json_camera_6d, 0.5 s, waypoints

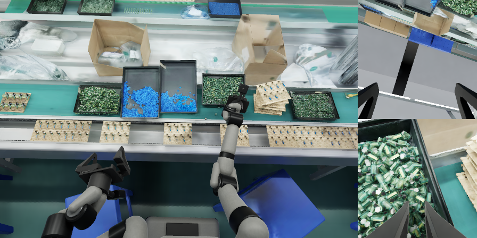R 308 -112 1217, 29 -48 83, 94 32 -15, 18. L -214 105 714, -1 -65 76, -95 24 19, 89. Camera 1064, 2 -47 -88
{"right": {"position": [0.308, -0.112, 1.217], "rotation": [0.191, -0.818, -0.542, 0.937, 0.317, -0.147], "gripper": 0.018}, "left": {"position": [-0.214, 0.105, 0.714], "rotation": [0.309, 0.718, 0.624, -0.951, 0.243, 0.191], "gripper": 0.089}}

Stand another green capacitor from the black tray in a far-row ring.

{"right": {"position": [0.310, -0.108, 1.218], "rotation": [0.191, -0.817, -0.545, 0.938, 0.315, -0.144], "gripper": 0.019}, "left": {"position": [-0.214, 0.105, 0.714], "rotation": [0.309, 0.718, 0.624, -0.951, 0.243, 0.191], "gripper": 0.089}}
